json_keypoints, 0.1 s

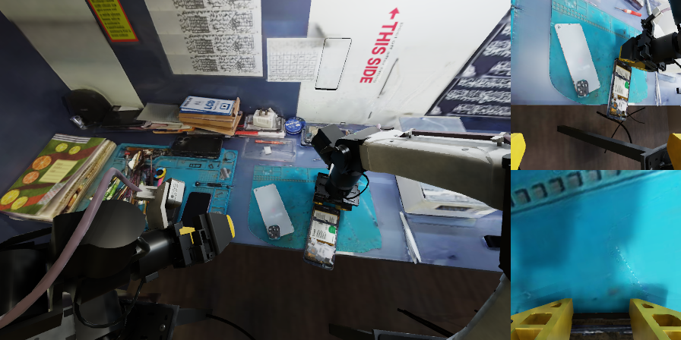R 314 -142 15, 1 -1 -100, -22 -98 1, 36. L 164 121 187, 54 -55 -63, 0 -75 66, 94. Camera 56 9 565, 53 9 -84, 10 -99 -5
{"right": {"points": [312.9, -140.3, 135.4, 319.8, -114.7, 15.1, 307.6, -169.2, 15.7]}, "left": {"points": [99.0, 186.9, 263.4, 163.9, 77.6, 224.7, 163.6, 163.4, 149.7]}}

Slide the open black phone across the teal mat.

{"right": {"points": [295.3, -133.2, 133.9, 296.7, -105.2, 14.0, 285.0, -159.4, 14.0]}, "left": {"points": [99.0, 187.2, 263.6, 163.7, 77.8, 224.9, 163.4, 163.6, 149.8]}}
